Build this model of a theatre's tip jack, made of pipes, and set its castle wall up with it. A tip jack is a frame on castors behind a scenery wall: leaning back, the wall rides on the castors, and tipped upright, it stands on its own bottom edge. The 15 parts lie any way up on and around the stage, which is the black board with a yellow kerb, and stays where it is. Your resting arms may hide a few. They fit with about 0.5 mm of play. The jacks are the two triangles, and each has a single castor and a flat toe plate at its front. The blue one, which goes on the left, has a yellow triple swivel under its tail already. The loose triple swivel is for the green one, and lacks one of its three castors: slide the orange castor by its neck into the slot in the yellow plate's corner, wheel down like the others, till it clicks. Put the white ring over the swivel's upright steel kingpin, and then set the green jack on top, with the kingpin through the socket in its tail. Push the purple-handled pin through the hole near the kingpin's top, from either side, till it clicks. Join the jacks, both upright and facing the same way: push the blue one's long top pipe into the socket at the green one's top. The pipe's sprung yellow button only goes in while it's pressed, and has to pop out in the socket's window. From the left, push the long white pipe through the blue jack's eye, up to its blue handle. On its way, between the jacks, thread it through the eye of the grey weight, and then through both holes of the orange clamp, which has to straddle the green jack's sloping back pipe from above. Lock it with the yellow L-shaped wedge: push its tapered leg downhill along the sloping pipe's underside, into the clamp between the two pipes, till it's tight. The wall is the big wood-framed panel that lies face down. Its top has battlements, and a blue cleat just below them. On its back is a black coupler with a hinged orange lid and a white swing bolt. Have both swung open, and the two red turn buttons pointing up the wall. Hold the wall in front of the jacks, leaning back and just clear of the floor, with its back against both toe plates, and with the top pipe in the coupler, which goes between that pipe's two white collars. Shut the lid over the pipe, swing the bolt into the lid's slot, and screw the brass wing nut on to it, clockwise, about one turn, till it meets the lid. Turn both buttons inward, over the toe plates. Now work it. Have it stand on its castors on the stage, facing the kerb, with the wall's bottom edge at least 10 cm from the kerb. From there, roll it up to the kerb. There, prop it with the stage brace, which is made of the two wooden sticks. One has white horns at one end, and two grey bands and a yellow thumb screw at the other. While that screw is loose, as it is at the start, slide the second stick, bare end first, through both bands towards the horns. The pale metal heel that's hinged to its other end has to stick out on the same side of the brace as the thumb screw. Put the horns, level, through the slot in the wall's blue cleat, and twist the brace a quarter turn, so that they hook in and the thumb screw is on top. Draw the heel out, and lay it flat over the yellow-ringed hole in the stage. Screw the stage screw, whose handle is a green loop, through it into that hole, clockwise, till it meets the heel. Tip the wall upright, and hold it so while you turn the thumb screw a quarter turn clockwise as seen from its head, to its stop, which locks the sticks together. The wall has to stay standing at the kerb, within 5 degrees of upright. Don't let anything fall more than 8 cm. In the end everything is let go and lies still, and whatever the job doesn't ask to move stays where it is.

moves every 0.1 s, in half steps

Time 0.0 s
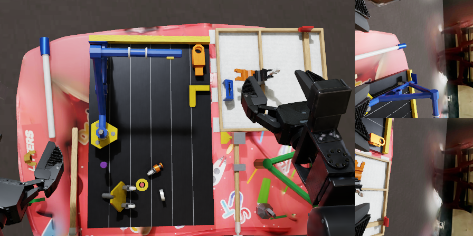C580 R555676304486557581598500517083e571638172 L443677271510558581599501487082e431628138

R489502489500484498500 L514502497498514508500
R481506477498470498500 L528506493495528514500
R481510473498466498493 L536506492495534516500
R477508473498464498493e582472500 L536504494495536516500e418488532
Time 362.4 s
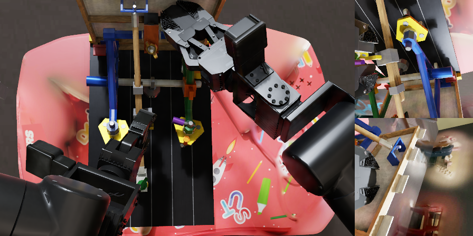C580 R504657323441537572578501563000e593624209 L496680275529577557519437575019e418579246

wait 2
L489478483
L482456465
L489466477
L500488496
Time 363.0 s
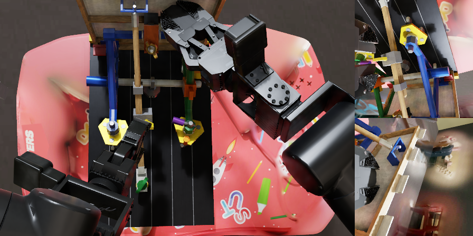C580 R504657323441537572578501563000e593624209 L494674271529577557519437575019e415577245

hold
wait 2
R500500494
R501498490
R501498488
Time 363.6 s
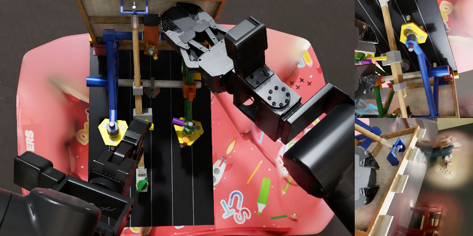C580 R505656322441537572578500563000e594624208 L494674271529577557519437575019e415577245

R499498486
R497500480
R497502482
R497502488
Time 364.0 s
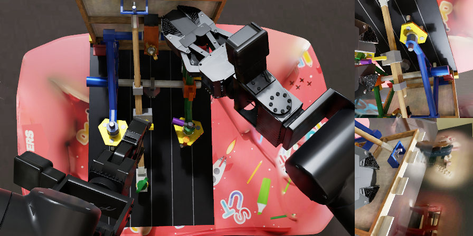C580 R505656320442537572578500563000e595624207 L494674271529577557519437575019e415577245

R498504492
R500504494
R500504496
R498504496
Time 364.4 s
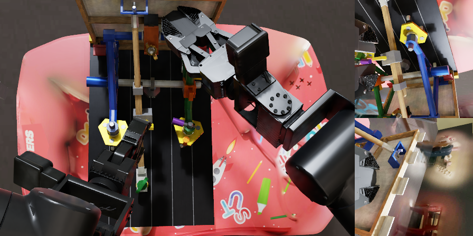C580 R505656320442537572578500563000e596623206 L494674271529577557519437575019e414576245

R498504494
R498504494
R498504494
R498502496
R498502496
R498502496
R498502496
R498502496
R527498489 L476490491
R555492479 L451480484
R563488483 L445478483
R531490488 L469486490
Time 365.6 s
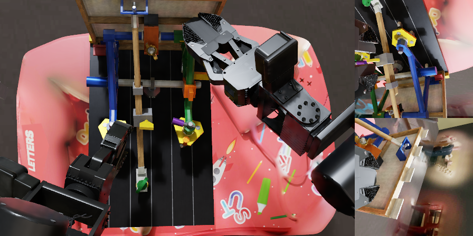C580 R514655317442537572578501563000e602621203 L486671269529577557519437575019e408573242

R526496495 L474494493
R530496495 L470496494
R536498498 L466498494
R524498497 L476498495
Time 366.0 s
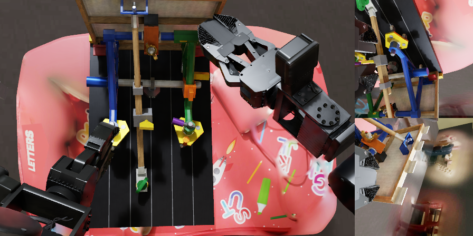C580 R520654316442537572578500563000e606618200 L480670268529577557519437575019e402570239

R518498497 L482498495
R516498497 L484498495
R514498497 L486500497
R514498497 L488500497
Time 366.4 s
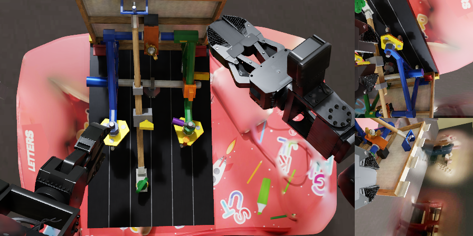C580 R524654316442537572578500563000e608617199 L477670268529577557519437575019e399568237

R512498497 L488498497
R512498499 L488498495
R506500498 L492500496
hold
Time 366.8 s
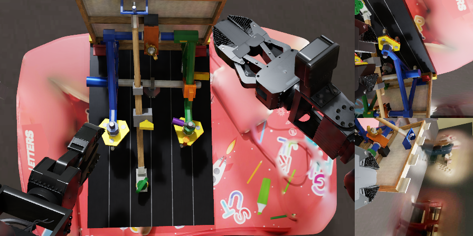C580 R526653316441537572578500563000e610616198 L475669267529577557519437575019e397567236

hold
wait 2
R523492483500500500515
R543484470500500500515
R545482470500500500513
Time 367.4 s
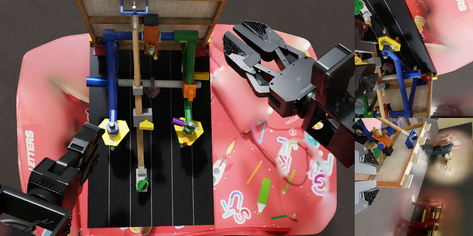C580 R532651312441537572578501563012e614612195 L475670267529577557519437575019e397567236

R521490481500500500505
R517492485500500500517
R521490483500500500516
R523490485502500498512
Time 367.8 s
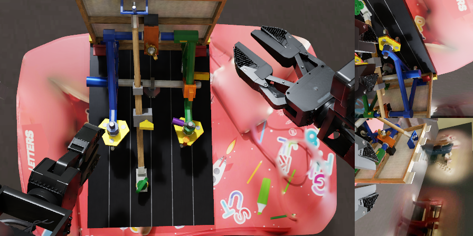C580 R536650308442537572578500563027e618608191 L475670267529577557519437575019e397567236

R515494487
R511496489
R512494491
R510494492
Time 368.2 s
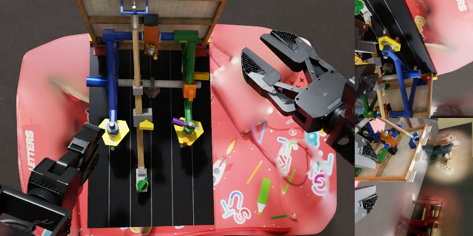C580 R539649307442537572578500563030e620605189 L475670267529577557519437575019e397567236

R510494492
R509496490
R506496494
hold
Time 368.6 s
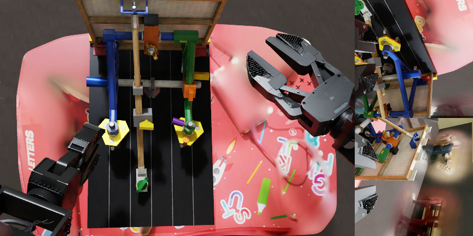C580 R541648305442537572578500563030e622603188 L475670267529577557519437575019e397567236

hold
hold
hold
hold
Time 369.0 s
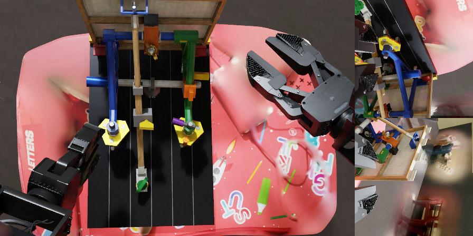C580 R541648305442537572578500563030e622603187 L475670267529577557519437575019e397567236

hold
hold
hold
hold
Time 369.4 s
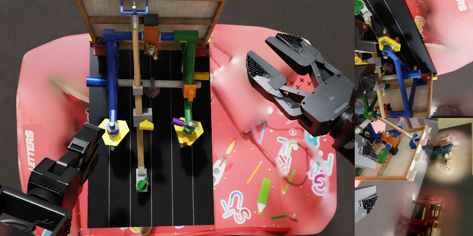C580 R541648305442537572578500563030e622603187 L475670267529577557519437575019e397567236

hold
hold
hold
hold
